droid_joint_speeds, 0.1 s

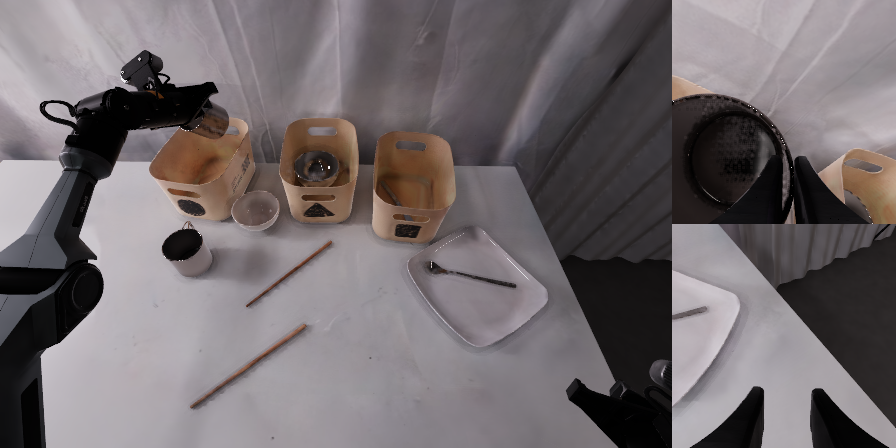R joints -43 31 -25 0 41 0, 155 -409 204, 62 -46 -63, -58 -81 2, 25. L joints -3 140 -146 -20 41 -12, 672 237 267, 85 -23 -47, 3 -88 47, 5. Camera 86 -47 638, 61 1 -80, 2 -100 0

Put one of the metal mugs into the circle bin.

[0.00, 0.00, 0.00, 0.00, 0.00, 0.00, 0.74, 0.02, 0.32, -0.13, 0.06, 0.01, -0.09, 1.00]
